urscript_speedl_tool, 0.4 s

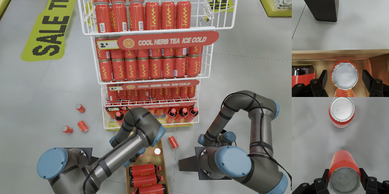R 593 1413 204, 0 100 0, 87 0 -49, 64. L -135 1437 116, -35 94 -4, -10 0 99, 73. Camera 1564, 0 91 42, 100 0 0

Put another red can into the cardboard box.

speedl(in_tool([0.000, 0.000, -0.001, 0.00, 0.00, 0.00]), a=5) # right
rq_move(123) # right
speedl(in_tool([0.056, -0.001, -0.150, 0.00, 0.00, 0.00]), a=5) # left
rq_move(43) # left
